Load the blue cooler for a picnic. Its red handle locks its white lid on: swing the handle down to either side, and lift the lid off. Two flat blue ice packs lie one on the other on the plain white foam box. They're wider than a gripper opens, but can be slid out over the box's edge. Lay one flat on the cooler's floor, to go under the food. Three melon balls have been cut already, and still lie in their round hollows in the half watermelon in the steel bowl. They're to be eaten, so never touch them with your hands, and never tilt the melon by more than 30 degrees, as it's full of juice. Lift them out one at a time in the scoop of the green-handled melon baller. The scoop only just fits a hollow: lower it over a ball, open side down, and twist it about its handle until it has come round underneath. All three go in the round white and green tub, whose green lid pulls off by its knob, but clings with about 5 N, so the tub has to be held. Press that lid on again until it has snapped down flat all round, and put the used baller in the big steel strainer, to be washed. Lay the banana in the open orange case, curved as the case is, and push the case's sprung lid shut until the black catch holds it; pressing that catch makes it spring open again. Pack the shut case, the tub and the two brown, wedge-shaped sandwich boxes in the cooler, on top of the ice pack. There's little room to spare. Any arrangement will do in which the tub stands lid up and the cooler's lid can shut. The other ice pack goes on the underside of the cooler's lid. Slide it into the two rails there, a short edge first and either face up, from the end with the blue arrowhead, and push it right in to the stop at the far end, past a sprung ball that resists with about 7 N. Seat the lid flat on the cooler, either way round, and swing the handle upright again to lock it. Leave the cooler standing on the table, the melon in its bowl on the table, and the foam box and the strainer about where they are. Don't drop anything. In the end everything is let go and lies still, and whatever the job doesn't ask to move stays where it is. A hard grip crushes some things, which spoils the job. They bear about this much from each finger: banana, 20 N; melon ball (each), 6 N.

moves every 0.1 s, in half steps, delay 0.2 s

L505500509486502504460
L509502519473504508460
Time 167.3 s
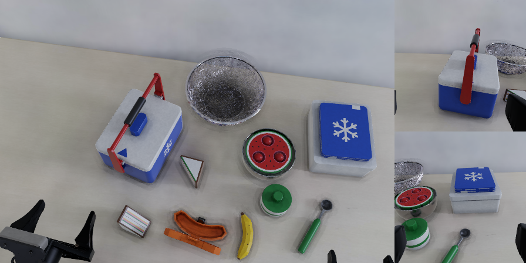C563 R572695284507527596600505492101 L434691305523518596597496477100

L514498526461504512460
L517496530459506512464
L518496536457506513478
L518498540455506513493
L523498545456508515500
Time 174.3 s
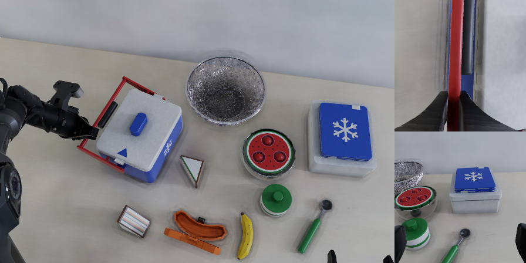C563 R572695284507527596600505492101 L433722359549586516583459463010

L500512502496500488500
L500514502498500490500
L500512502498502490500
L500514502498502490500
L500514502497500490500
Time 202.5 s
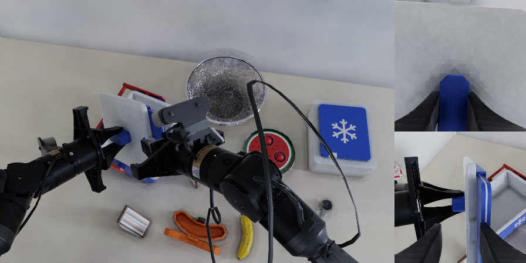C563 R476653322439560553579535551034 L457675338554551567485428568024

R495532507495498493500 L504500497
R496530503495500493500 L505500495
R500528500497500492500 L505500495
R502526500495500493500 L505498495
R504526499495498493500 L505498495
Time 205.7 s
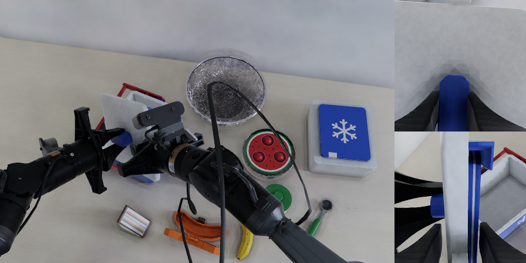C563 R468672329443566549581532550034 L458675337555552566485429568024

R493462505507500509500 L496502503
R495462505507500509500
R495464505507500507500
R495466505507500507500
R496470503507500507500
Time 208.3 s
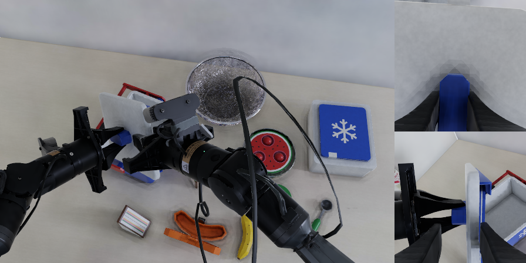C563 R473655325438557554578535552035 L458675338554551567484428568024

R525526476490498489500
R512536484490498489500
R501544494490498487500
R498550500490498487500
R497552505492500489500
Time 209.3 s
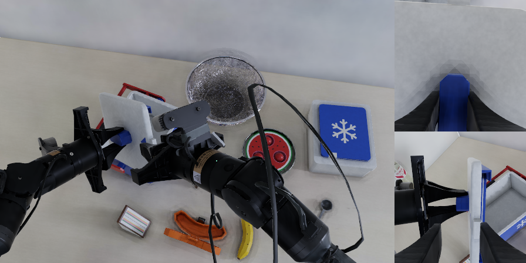C563 R475654320438558553578535553035 L458675338554551566485428568024

R499540508495500493500
R499540508495500491500
R501542508495500491500
R501542508493500491500
R501538506493500491500
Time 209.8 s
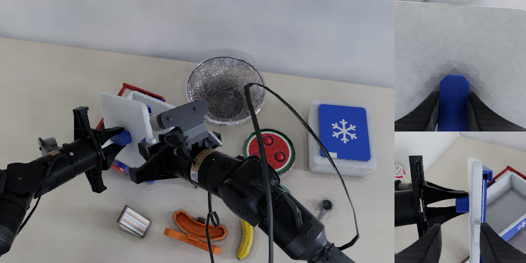C563 R475654321438558553578535553035 L458675338554551566485428568024

R503528504495500493500
R504518501
R504508501
R504502501
hold
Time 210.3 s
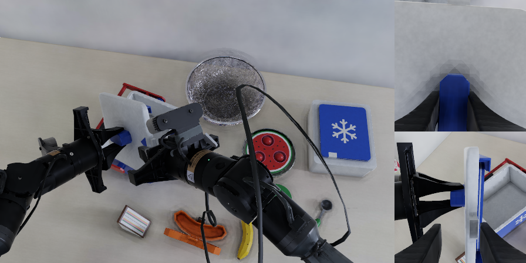C563 R474659321440562551578533552035 L458675338554551566485428568024

hold
hold
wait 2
R493504505
R487512510
R480518515
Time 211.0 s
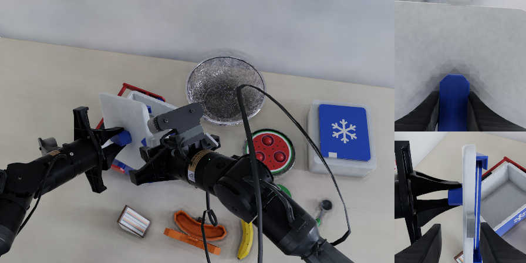C563 R475660321440562551579533552035 L458675338554551566485428568024

R475516520
R471512523
R471506523503500506500
R474502518503500506500
R482496513503500506500
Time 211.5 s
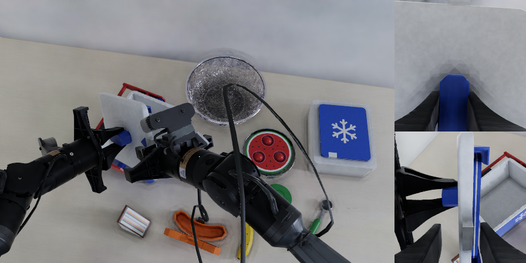C563 R472665324442564550579533551035 L458675338554551566485428568024

R483494511503500506500
R483494511505500505500
R481496511505500505500
R480500513503500506500
R480502513 L506498497
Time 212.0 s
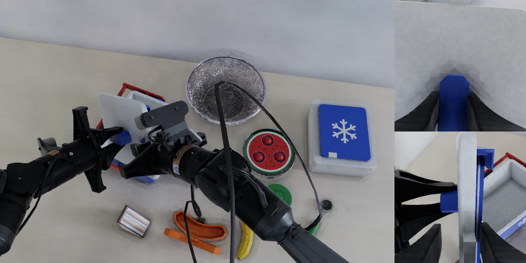C563 R469667327441564550579533551035 L457676338553551567484428568024

R481502511 L507498495
R485500508 L509496495
R487500506 L509496495
R487500506 L509496495
R487500506 L509496495
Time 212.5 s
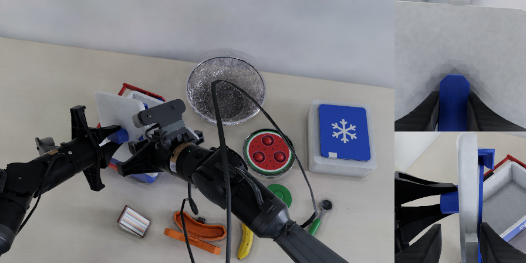C563 R468668328441563550579533551035 L456676339552552568483428567024

R487500506 L509496495
R487500506 L507496495
R488500504 L509496495
R492502503 L509496493
R494502503 L511496492502506500490
R494502503 L511498492502506500490
R494502501 L511496492
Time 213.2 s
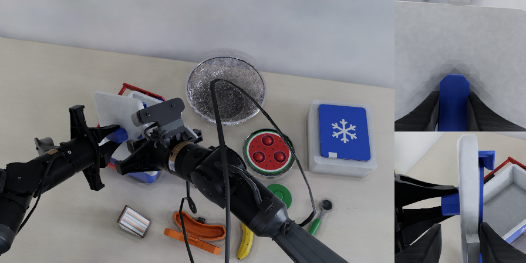C563 R467667328441562551579533551035 L456676339551552569482428567024

R494502501 L511496492
R494502501 L511498492
R494502503 L509498493
R494502503 L509498493
R494502503 L509498493
R494504501 L509498493
R494504501 L509498493
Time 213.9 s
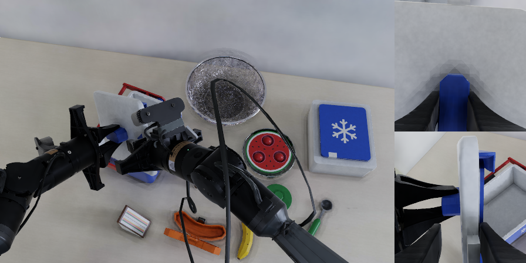C563 R467667328440562551579534551035 L456676339551551569483428567024

R514486488 L509498493
R534470473 L509498493
R534470473 L509498493
R549462466502500498500
R565460460501500494500 L487500510502492502490
R565464460501500492500 L480502515500488502490
R574490479502496486540 L477502520500486502490
R580518496501492480540 L478502517500488502490
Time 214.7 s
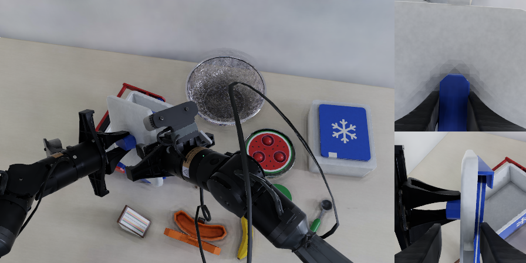C563 R475661323440562551579533552035 L461675336558551564488428569024

R588540505502490473540 L484502513500492502490
R566532498501490478527 L489504508
R564528498501490480513 L487502518501504508490
R571530499501488478500 L480498529504510516490
R581536504502488475500 L477494538507516521490
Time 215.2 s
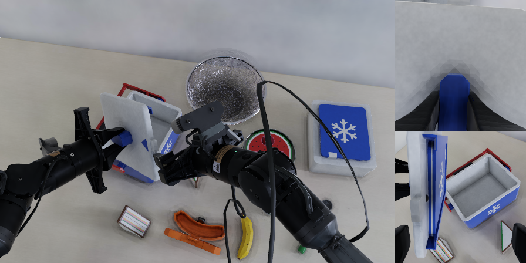C563 R488667325446568549579522557096 L458675338554551567485428568024

R564526498501490480500 L486494526507516517490
R562526497501490480500 L488494524507518519490
R568530498501488478500 L486494526507520521490
R579538500502488475500 L483494533508522523490
R562528497501490482500 L488494524505518519490
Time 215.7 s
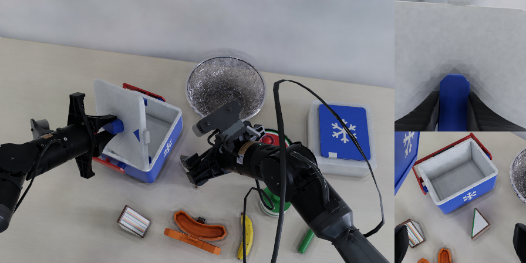C563 R501675329453575547577510562096 L453674345553555565500424565024

R560526495501490480500 L488494526505518519490
R566528498501488480500 L486494528507518521490
R577536500500488476500 L481494533508520523490
R560528495499490480500 L486496524507516517490
R560530495499490480500 L486494526507518517490
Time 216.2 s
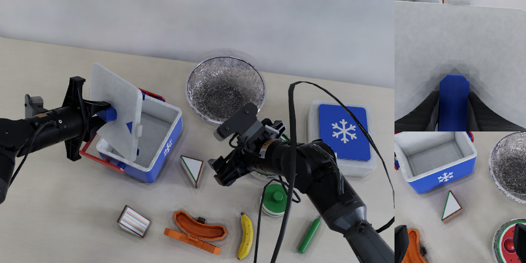C563 R514683332461580546573497568096 L449673353551560562518423561024

R564536498499488478500 L484494529507520521490
R577544502500486474500 L481492535508522523490
R561536499499490480500 L484494525505516519490
R559538499499490480500 L484494525505516519490
R565538502499488478500 L482494527505518521490
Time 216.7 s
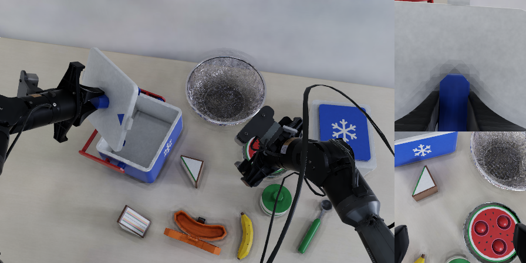C563 R527690335469584545567486573096 L445673360549564559534423555024

R576544507500488474500 L479494534508520523490
R561534503501490478500 L484496525507516517490
R561534503501490478500 L483500523507516517490
R566538506501490478500 L481502523505518521490
R576544509500488474500 L478502528506522523490
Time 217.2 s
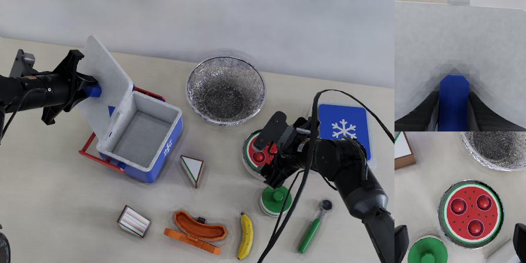C563 R539698338477587544560477577096 L441672366546568557548427548024

R559534503499490480500 L483500519505518519490
R561534501501490480500 L480504517505518519490
R565536502501490478500 L480510517505518519490
R574542507500488474500 L477512520506522523490
R559532503499490480500 L480510515505516517490
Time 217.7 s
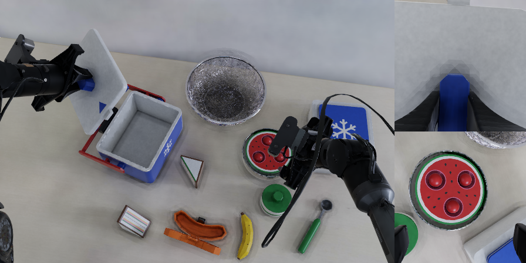C563 R551706341486588545551468580096 L437674371543572554563433539024

R559532503499490480500 L479514511505518517490
R565536504501490478500 L477518512503520520490
R574542507500488474500 L476522514504522524490
R559532501499490480500 L481516509503518518490
R559532501499490480500 L479522505503518518490
